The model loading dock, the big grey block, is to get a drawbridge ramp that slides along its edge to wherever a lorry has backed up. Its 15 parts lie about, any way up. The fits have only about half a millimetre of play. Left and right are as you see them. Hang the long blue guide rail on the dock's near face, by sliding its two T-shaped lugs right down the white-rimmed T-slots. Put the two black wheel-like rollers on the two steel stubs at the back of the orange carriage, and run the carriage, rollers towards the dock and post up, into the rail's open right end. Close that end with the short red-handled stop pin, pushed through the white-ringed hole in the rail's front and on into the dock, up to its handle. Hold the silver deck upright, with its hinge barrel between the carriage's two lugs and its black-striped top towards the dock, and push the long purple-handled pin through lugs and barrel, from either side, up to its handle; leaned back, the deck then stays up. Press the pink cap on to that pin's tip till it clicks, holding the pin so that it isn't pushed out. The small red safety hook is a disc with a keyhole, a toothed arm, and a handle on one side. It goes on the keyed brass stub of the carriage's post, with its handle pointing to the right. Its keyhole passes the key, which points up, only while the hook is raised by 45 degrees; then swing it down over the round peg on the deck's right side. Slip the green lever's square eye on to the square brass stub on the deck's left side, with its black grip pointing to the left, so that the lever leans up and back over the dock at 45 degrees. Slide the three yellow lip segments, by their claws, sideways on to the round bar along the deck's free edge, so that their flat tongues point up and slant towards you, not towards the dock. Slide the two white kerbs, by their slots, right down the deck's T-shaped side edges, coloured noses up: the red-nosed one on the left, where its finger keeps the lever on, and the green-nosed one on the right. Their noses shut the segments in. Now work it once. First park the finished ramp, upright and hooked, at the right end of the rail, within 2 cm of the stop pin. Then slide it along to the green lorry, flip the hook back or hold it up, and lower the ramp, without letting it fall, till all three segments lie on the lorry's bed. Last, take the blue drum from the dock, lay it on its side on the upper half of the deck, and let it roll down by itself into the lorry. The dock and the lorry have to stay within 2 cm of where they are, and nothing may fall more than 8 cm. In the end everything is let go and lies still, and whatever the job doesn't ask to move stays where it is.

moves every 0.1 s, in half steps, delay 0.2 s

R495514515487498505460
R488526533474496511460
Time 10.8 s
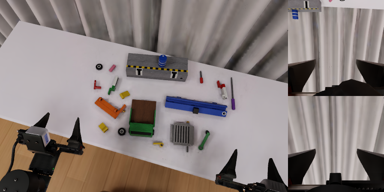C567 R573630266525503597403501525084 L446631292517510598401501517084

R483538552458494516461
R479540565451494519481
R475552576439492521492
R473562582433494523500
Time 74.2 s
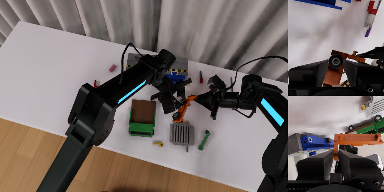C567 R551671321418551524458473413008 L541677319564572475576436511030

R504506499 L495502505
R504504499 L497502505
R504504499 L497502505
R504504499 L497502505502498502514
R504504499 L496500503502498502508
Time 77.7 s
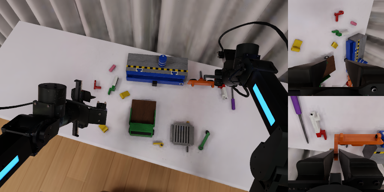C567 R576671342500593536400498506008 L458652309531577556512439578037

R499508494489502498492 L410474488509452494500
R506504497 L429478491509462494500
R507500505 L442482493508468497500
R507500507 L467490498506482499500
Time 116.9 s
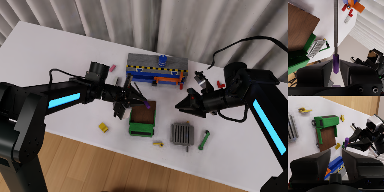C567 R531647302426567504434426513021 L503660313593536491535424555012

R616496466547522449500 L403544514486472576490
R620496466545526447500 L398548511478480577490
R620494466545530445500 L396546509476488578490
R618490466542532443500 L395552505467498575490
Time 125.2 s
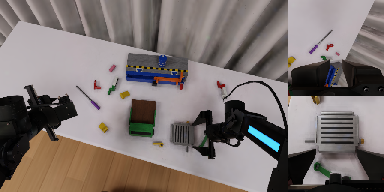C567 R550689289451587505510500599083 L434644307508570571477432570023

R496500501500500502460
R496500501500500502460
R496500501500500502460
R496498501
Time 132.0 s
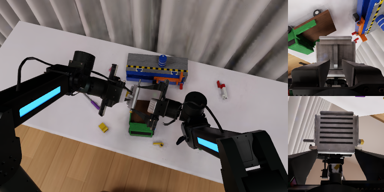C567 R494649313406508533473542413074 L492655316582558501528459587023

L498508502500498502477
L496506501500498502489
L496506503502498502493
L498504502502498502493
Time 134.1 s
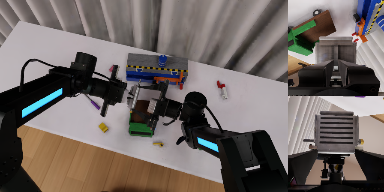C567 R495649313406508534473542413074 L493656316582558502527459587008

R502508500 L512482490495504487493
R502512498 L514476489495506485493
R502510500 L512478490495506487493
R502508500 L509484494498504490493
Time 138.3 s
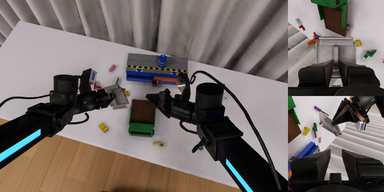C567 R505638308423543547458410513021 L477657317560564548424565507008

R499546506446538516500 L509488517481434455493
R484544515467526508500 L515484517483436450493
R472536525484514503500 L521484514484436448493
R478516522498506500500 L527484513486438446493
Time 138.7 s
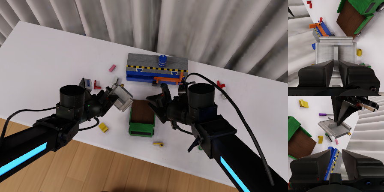C567 R505646308428553546474419552021 L480657316556559558449580469008

R490502514 L528486511486440446493
R500496510 L528484511489446449493
R499498508 L528484511491452453493
R499498508 L523486512493460461493
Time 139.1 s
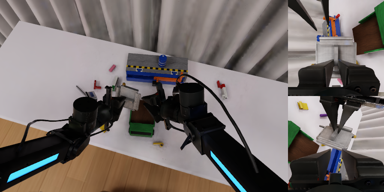C567 R501649310429554546477421557021 L488657315553550568489584447008

R499498508 L516486511496464466493
R501500504 L503486514501474482493
L494486513504484491493
L488490514508488499493
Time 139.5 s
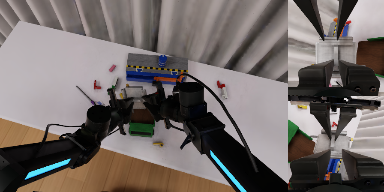C567 R501649311430554547477421557021 L494656315551545573517578440008

L488490514508490501493
L488490512508490501493
L488490512508490501493
L492492510506492501493
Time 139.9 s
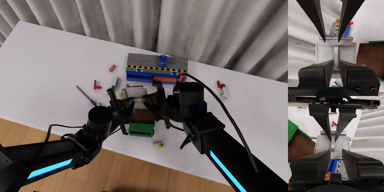C567 R501649311430554547477421556021 L494656315550544575521578440008

L495498505
hold
hold
hold
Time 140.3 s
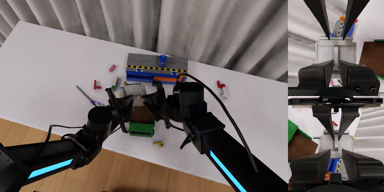C567 R501649311430554547477421556021 L493655317547542578523579443008

hold
R494504503
R489508508
R488508510
R488506512
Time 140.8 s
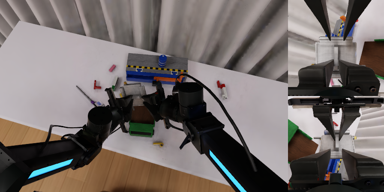C567 R501650311430554547477421557021 L493655317547542578523579444008

R488504512
R488506510
R490502510
R492502510
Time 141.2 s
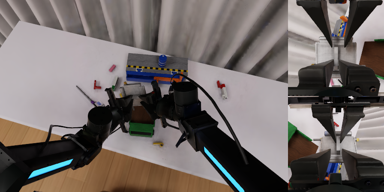C567 R498652313430554546476421557021 L493655317547542578523579444008

R494500509
R493502507
R491502508
R495500505500500502479
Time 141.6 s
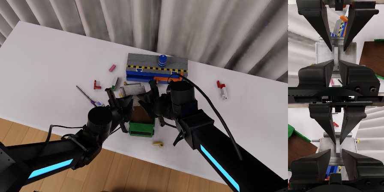C567 R497653314430554547476421557021 L493655317547542578523579444008

R497496505500500502479
R500498502498502500491
R502500502498502500493
R502500502498502500493
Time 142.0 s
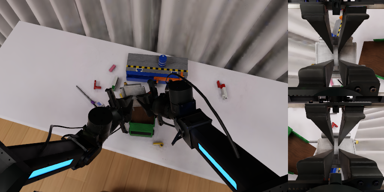C567 R496653315430553547477420556008 L493655316547542578523579444008

R500500500498500500493
hold
hold
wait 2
L500498500500500500514
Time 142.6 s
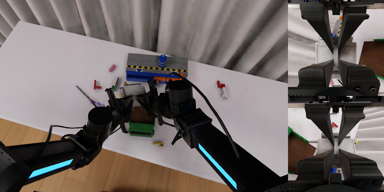C567 R496653315430554547477421556008 L493655316547542578523579444008

L500498500500500500511
L500498500500500500509
hold
hold
hold
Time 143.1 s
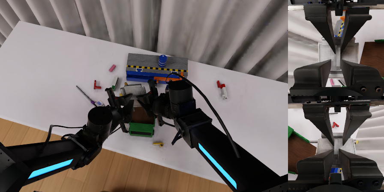C567 R496654315430554546477422558008 L493654317547541578523580444018

L494500491
L491496483
L488496478
L488498480
L491500483
L491504483
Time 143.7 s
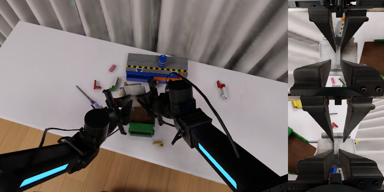C567 R496653315430554547477421557008 L491652314547540578523580445018

L490510481494500503500
L490510479494502503500
L493510483494502503500
L497512486494502501500
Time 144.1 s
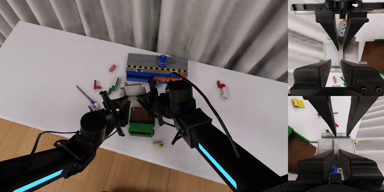C567 R496653315430554547477421557008 L490650313547539579524581446018

L498514490494502501500
L501514492494502501500
L501514494
L501514494
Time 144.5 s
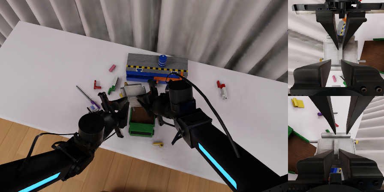C567 R496653315430554547477421557008 L489650312547540579524580446018

L499512494
L499508496
L500506498
hold
hold
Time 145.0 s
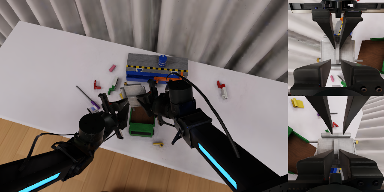C567 R496653315430554547477421557008 L489651311547541578523579444018

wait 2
R514498508506500487492 L490494490500500502500
R525496516511498472492 L482488479501500504500
R544496528516496452492 L458486481503498518500
R555496535519492439492 L439492491504498532500
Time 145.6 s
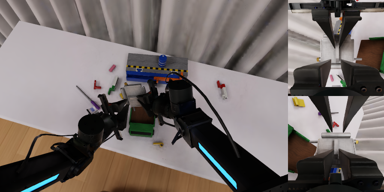C567 R497654315432556547473421556008 L488651309547542578523579443018

R565510535515484426492 L410496496503498548500
R569522532511480419492 L391498496500500557500
R571536530507474417492 L381496496497504562500
R572542527501470416492 L381494494494508564500
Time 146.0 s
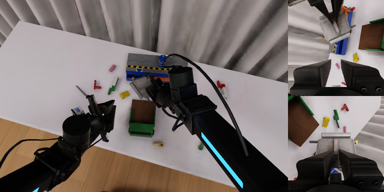C567 R506652322452572550442431543008 L476648308537548580509584446018

R570546528497466419492 L382494491491512561500
R572548525493464420492 L384494491489514559500
R565550523489466429492 L399494492487514549500
R561546519488468437492 L411490494488514543500
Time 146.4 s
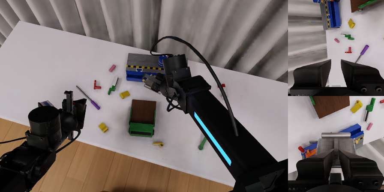C567 R517659329480587546410466526008 L453646308519561577478579443018

R544536527490480459492 L430492495490514532500
R529526537493492475492 L444492494491512526500
R517512527498498488492 L471494497495510515500
R513506506497502492492 L490494500499506508500
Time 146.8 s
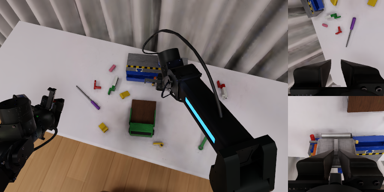C567 R524666335500592540401496510008 L436645307508570571458567439018

R511502496497502494492
R509502496497502494492 L500494502
R509502496499502494492 L500494502
R509502496499504494492 L500494502
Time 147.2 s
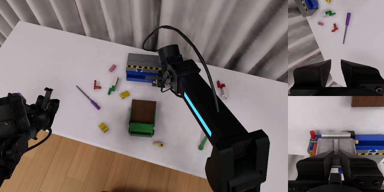C567 R525667338502592539400498508008 L433645307507571570453564439018

R508502499 L500494502
R504502497 L500496502
hold
hold
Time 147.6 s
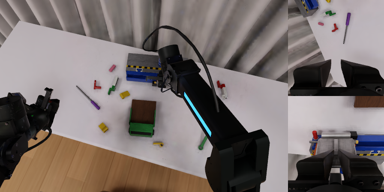C567 R526667337504592539400501509008 L434645307507571570453564440018

hold
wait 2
R501500506
R502500512500500502492
R503500514
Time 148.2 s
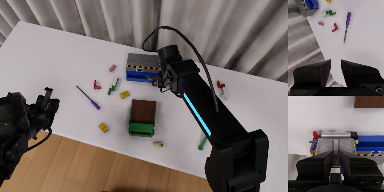C567 R526667337505592539400501510008 L434644307507571570453564440018

R503500508
hold
hold
hold
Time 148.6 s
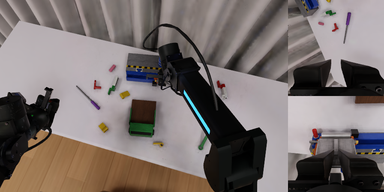C567 R527667339505592539401501510008 L434644307507571570453564440018

hold
hold
hold
hold
hold
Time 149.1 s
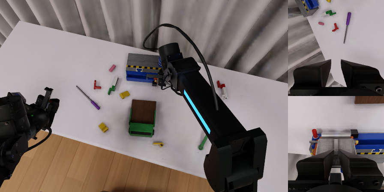C567 R527667339504592539400500510008 L434644307507571570453564440018

hold
R501500504
R499500508
R500500510502500500492
R502500510
R502500512
R503500516
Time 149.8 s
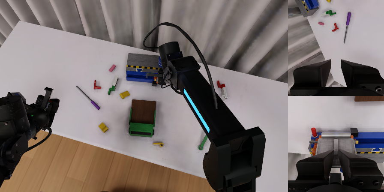C567 R526668340504592539400500510008 L434644307507571570453564440018

R502500510
R500504502
R500508500
R500510500
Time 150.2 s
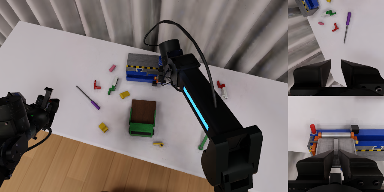C567 R527667343504592540400500510008 L434644307507571570453564440018

R500514500
R500510502
R500500500
hold
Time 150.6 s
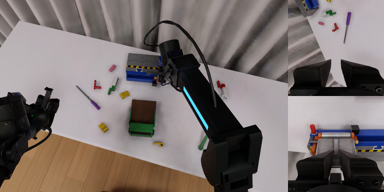C567 R527668343504592540400500510008 L434644307507571570453564440018

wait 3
L502506502498508509506
L507510503495518519506
L511518504492532534500
L513524502490540543500
L516532501489548551500
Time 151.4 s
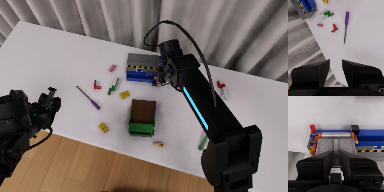C567 R527668343504592540400500510008 L435645308507572569444560443023

L517534503488554555500
L517534505486556556500
L517532505486558556500
L516532501486560554500
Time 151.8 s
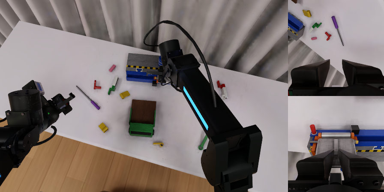C567 R527668343504592540400500510008 L438650309504578563414535462024

L516532501485560552500
L517532503485560552500
L517534503485562552500
L514534501483562550500
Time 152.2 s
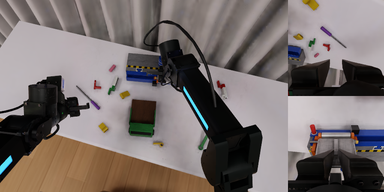C567 R527668343504592540400500510008 L442655310500583556400502496024

L516532501482562548500
L516532501482564546500
L518532501482564546500
L516534499480564546500
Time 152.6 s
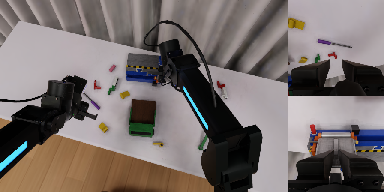C567 R527668343504592540400500510008 L445661311494587550410473535024

L516534499480564544500
L516534499478566545500
L518532499477566543500
L518532499475566543500
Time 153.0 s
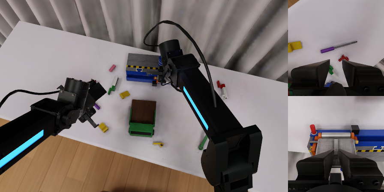C567 R527668343504592540400500510008 L448666313488589544442457570024

L516534497475566543500
L515534495475566541500
L513534495473566542500
L516534497473564542500
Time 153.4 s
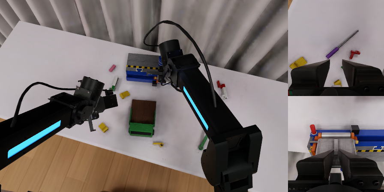C567 R527668343504592540400500510008 L452671314481590540488457590024

L515536495471566542500
L513534494471564540500
L511534494468564538500
L511532494472556536500
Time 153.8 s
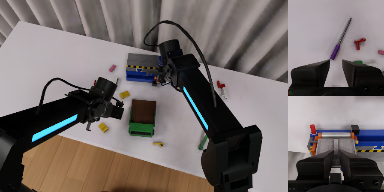C567 R527668343504592540400500510008 L455675315473589537534473590024

L509532492473550531500
L495540495480532522500
L484550501486518511500
L486538499491506504500
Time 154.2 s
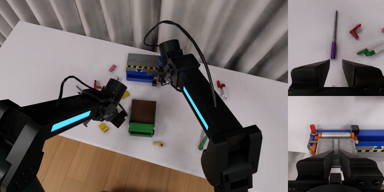C567 R527668343504592540400500510008 L458680317468588536566494575024

L493520493494502501500
L497512486494500501500
L497512484492500501500
L495512485492500501500
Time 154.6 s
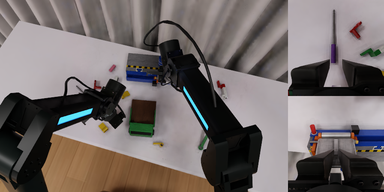C567 R527668343504592540400500510008 L456684319467587536569497572024

L495512487492500499500
L496510489494500499500
L498508490
L499506494
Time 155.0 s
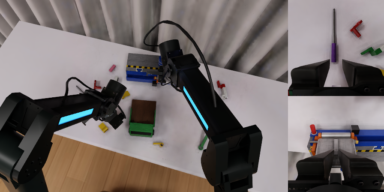C567 R527668343504592540400500510008 L456684318466588535570498572024

L499502496
hold
hold
hold
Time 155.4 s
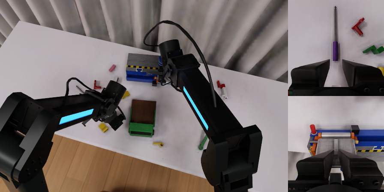C567 R527668343504592540400500510008 L456685317467588533570499572024

hold
L496510503
L493518505
L495516505
L497512507
L498512509
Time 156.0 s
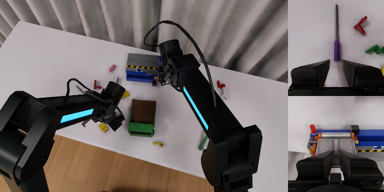C567 R527668343504592540400500510008 L455687317466588533570500572024

L497514507
L497512507
L497510507
L497510507
